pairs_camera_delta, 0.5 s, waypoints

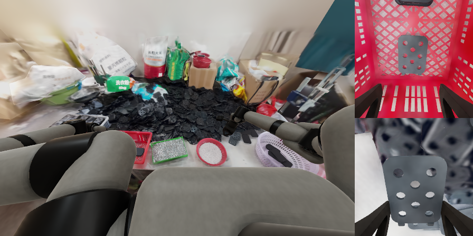R 364 108 739, -7 67 74, 64 -53 55, 54. L -406 159 631, 6 69 72, -4 72 -69, 63. Base. Camera 678, 0 -70 -72

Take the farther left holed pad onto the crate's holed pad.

R: position x=-67 y=-51 z=-54 rotation rx=+9.8 ry=-23.6 rz=+10.4 grip=-11 | L: position x=+105 y=-59 z=-32 rotation rx=-0.8 ry=+14.6 rz=-15.3 grip=-1 | base forward=+0 left=+0 turn_left=+0.0
